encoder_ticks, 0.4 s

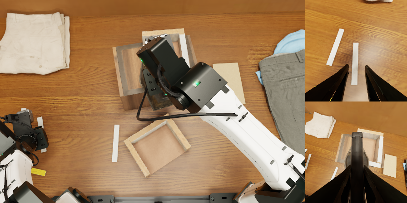R joints 43 97 102 -60 16 21, 340 4 294, 59 17 -79, 28 -96 0, 26. L joints 44 75 31 -16 16 25, 237 416 55, 53 12 -84, 25 -97 2, 38. Camera 27 23 907, 35 0 -94, -2 -100 -1
2533,3149,3207,1361,2229,2292,26,2549,2906,2396,1869,2228,2334,38

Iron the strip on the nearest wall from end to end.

2438,3082,3131,1391,2187,2201,0,2549,2906,2396,1869,2228,2334,37
